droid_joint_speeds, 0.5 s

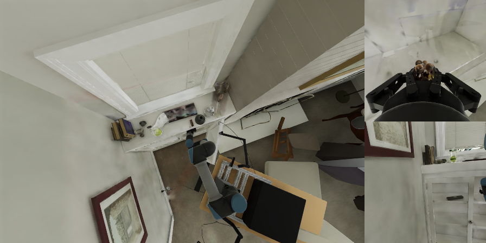R joints -226 7 74 -218 -111 19, 528 -483 -354, 21 -73 -65, -96 -27 0, 46. Camera 513 -188 1393, 7 -17 -98, -92 -38 0

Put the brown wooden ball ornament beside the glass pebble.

[0.00, 0.10, -0.25, 0.15, 0.00, 0.00, 0.92]
